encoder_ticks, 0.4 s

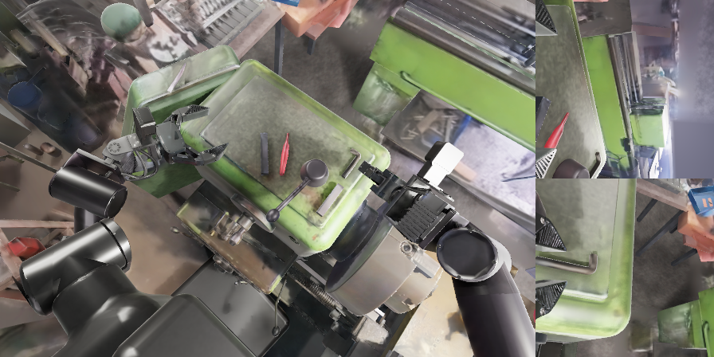R joints 74 -147 -76 -85 -145 35 -28, 572 15 97, 36 49 -79, 34 -86 -38, 30. L joints 22 7 51 -160 26 62 -40, 372 341 134, 93 -25 -28, -26 -97 0, 103. Camera 220 16 794, 20 22 -96, 73 -68 0
2887,375,1183,1080,403,2450,1733,30,2301,2130,2633,225,2345,2751,1589,103

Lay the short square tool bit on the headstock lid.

2849,616,1192,895,741,2569,2044,30,2301,2130,2633,225,2345,2751,1589,103
